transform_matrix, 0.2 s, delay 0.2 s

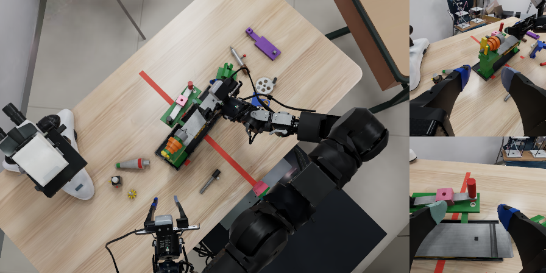R 387 -60 136, 90 14 -42, 15 -99 -1, 74. L 219 238 220, 76 -61 -24, -63 -78 0, 44. Camera 67 239 1402, 17 -16 -97, -69 -72 0
right matrix: 0.416 0.152 0.896 0.387 0.052 -0.988 0.144 -0.060 0.908 -0.014 -0.419 0.136; gripper: 0.074
left matrix: 0.190 -0.626 0.756 0.219 -0.147 -0.780 -0.609 0.238 0.971 0.005 -0.241 0.220; gripper: 0.044

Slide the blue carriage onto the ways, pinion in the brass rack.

right matrix: 0.617 0.258 0.743 0.355 0.201 -0.965 0.168 -0.092 0.761 0.046 -0.647 0.146; gripper: 0.080
left matrix: 0.190 -0.627 0.756 0.219 -0.148 -0.779 -0.609 0.238 0.971 0.004 -0.241 0.220
